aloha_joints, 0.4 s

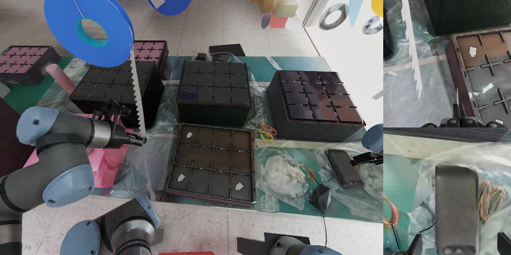R joints -115 -88 -124 -54 93 -32, 346 -622 119, 8 1 -100, 12 -99 0, 87. L joints -57 -42 -136 -82 61 45, 322 225 240, 38 -33 -87, -30 -93 22, 2. Camera 66 1 750, 53 9 -84, 9 -99 -4
[-0.997, -0.735, -2.382, -1.440, 1.067, 0.788, 0.02, -2.001, -1.536, -2.164, -0.945, 1.616, -0.558, 1.00]

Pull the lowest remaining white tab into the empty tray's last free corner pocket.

[-1.117, -0.878, -2.342, -1.308, 1.062, 0.691, 0.00, -2.001, -1.536, -2.164, -0.945, 1.616, -0.558, 1.00]
